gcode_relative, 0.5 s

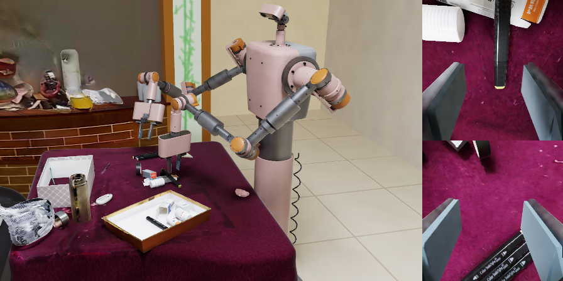R 544 -271 137, 29 39 -88, 82 -58 1, 40. L 484 14 82, 3 -12 -99, -96 -29 0, 38. Camera 945 1739 857, -32 -88 -34, -94 34 0

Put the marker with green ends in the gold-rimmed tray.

T1 G91 G1 X0.0 Y0.0 Z0.0 A0.0 B0.0 C0.0 S40.3
T2 G91 G1 X-4.4 Y-9.9 Z-5.5 A-0.3 B-0.2 C-0.3 S38.7
